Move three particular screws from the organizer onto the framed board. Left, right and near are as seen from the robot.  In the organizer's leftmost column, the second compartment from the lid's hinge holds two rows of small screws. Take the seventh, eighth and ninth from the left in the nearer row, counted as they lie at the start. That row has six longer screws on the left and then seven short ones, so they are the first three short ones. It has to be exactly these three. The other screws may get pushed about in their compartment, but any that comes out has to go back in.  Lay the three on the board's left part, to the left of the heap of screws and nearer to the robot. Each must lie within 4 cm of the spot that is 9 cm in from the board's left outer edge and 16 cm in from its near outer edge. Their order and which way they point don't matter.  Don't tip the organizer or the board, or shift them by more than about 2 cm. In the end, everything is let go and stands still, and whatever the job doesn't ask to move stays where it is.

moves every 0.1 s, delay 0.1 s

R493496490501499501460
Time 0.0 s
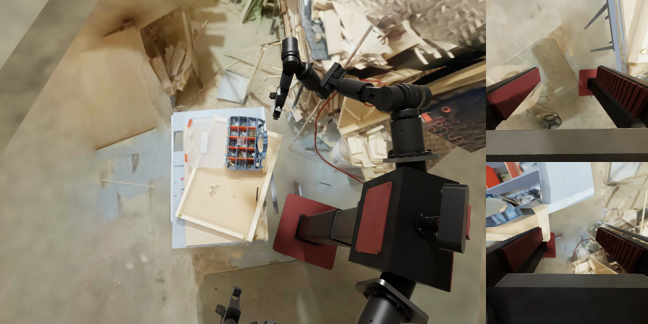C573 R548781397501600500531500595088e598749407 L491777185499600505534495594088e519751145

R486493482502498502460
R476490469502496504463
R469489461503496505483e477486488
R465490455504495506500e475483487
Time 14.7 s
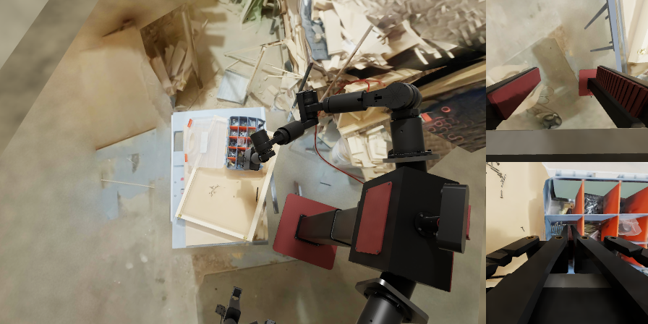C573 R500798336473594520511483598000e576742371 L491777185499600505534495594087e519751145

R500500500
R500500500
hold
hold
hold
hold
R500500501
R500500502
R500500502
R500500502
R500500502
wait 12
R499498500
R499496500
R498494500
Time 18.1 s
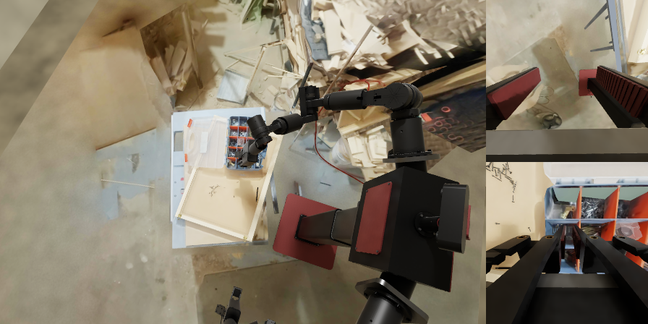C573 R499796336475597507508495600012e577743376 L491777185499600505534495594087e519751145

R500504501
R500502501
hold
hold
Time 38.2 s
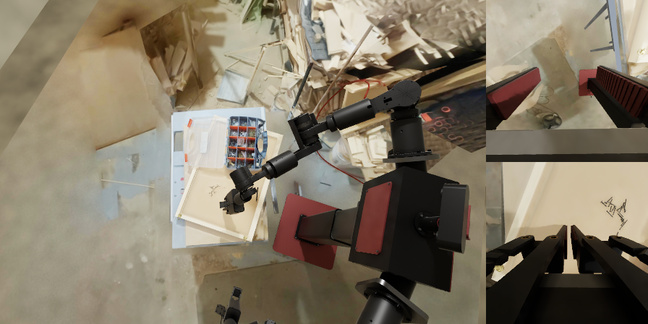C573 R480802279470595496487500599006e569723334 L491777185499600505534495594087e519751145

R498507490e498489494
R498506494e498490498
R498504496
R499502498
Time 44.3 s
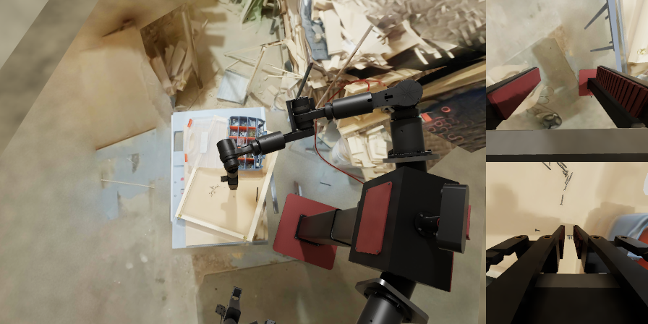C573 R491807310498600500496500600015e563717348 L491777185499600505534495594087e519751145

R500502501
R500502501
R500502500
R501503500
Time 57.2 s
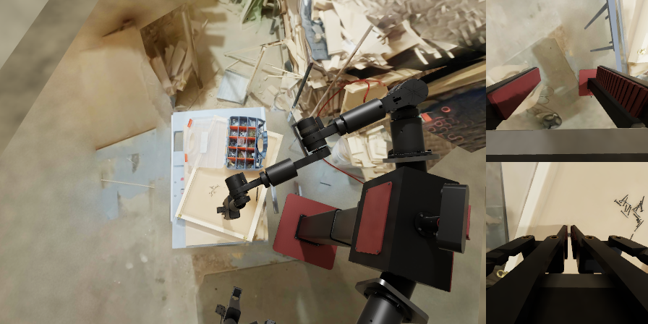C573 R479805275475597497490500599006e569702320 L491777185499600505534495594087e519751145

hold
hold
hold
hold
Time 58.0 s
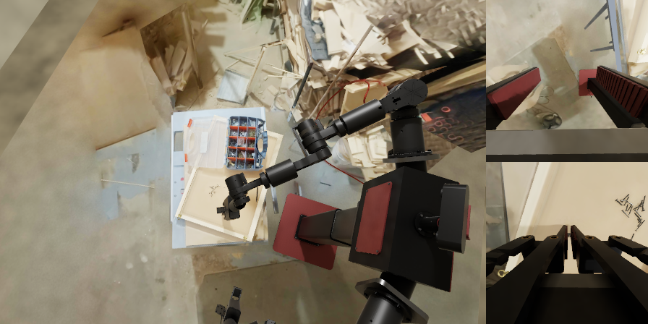C573 R479805274476597497490501599006e569702319 L491777185499600505534495594087e519751145

Re498499505
Re498499506
Re498499506
R500501499
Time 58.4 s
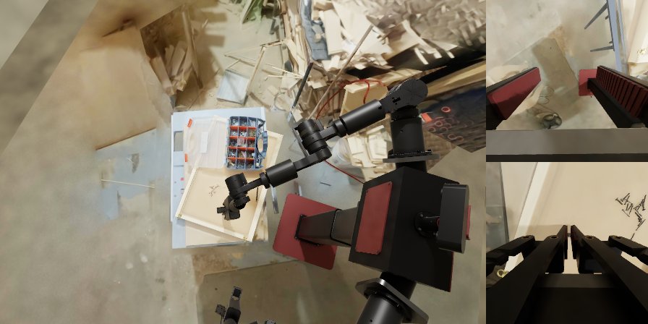C573 R480805275476597497490501599006e569702319 L491777185499600505534495594087e519751145

R499502499
R500502500
R500502500
R500502500
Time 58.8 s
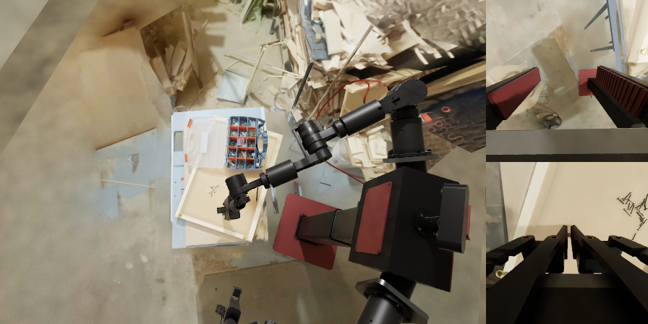C573 R480806275476597497490501599006e569703319 L491777185499600505534495594087e519751145

R500502500
R500503500
R500503500
R500503499
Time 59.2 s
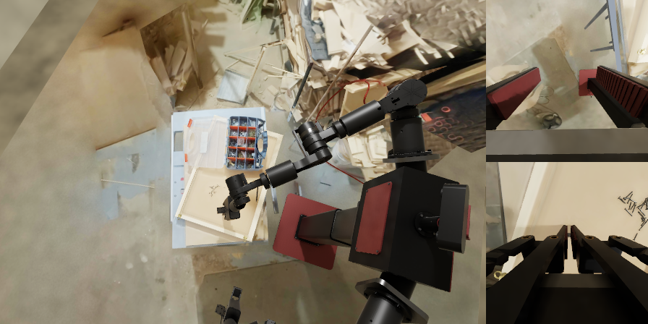C573 R480807275476597497490501599006e570703318 L491777185499600505534495594087e519751145

hold
R500503500
R500502500
R500502500
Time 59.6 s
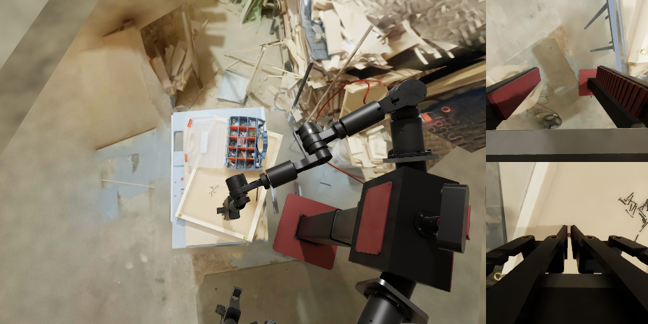C573 R479807274475597497490501599006e570704318 L491777185499600505534495594087e519751145

R500500500
hold
hold
hold
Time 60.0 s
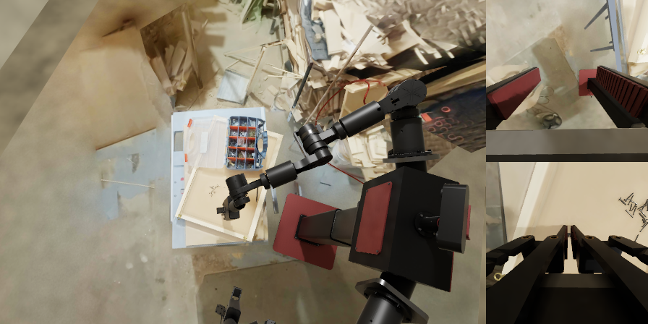C573 R479807274475597497490501599006e570703317 L491777185499600505534495594087e519751145

R500501500500500500517
R500500500501500500517
R500498500501500500521
R500498501500500499511
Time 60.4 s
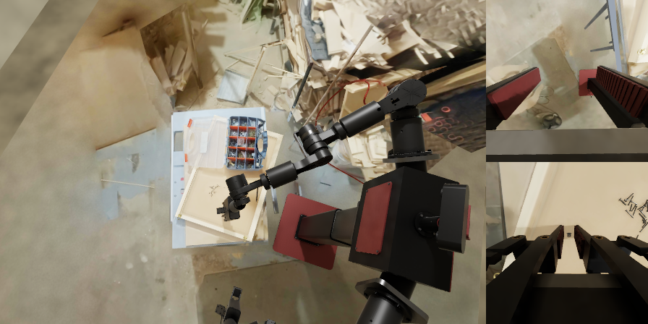C573 R479807274475597497490500599021e570703317 L491777185499600505534495594087e519751145

R502491500500500499513
R504485500500500500508
R506475501500500500506e490433510
R507466502e491417512
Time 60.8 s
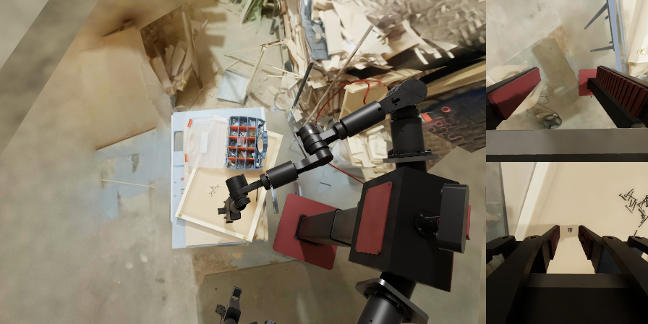C573 R482805274478597498490500599034e570699317 L491777185499600505534495594087e519751145

R508459498e498432508
R505465501
R501481500
R500494501
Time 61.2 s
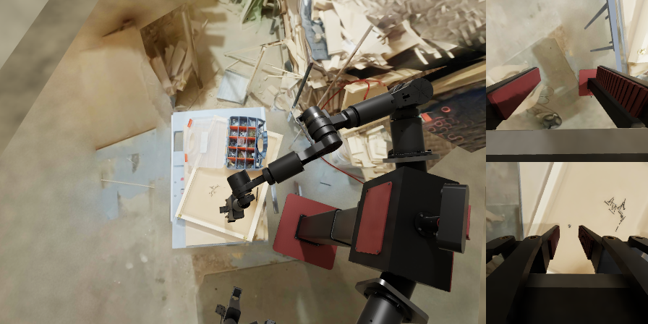C573 R484792274477597497489500599034e568676320 L491777185499600505534495594087e519751145

hold
hold
hold
hold
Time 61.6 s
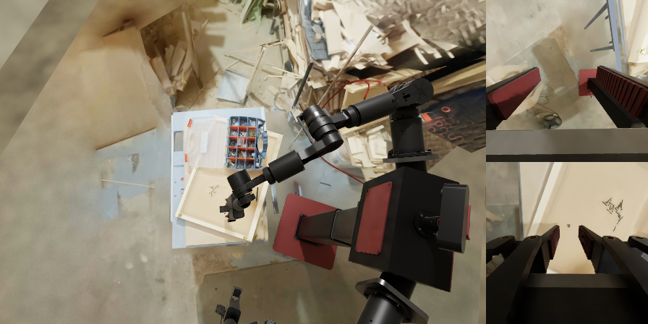C573 R484791275476597498489500599034e568675320 L491777185499600505534495594087e519751145

hold
hold
hold
hold
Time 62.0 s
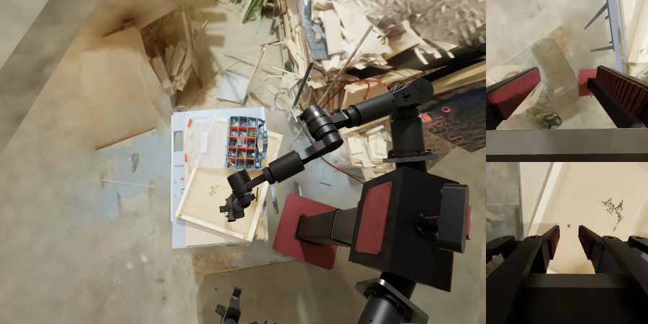C573 R484791275476597497489500599034e568675320 L491777185499600505534495594087e519751145

hold
hold
hold
hold
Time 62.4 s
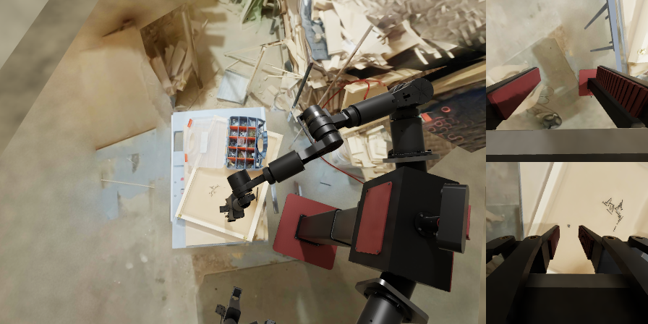C573 R484791275476597497489500599034e568675320 L491777185499600505534495594087e519751145

hold
hold
hold
hold
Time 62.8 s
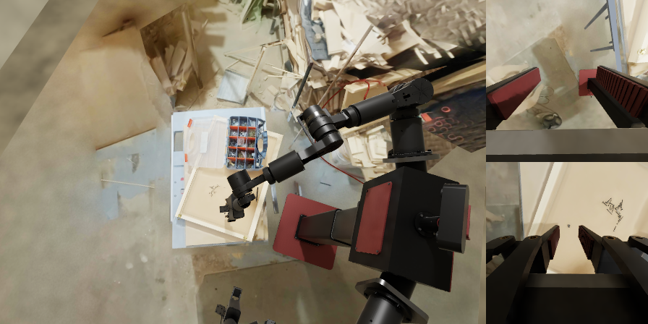C573 R484791275476597497489500599034e568675320 L491777185499600505534495594087e519751145

done
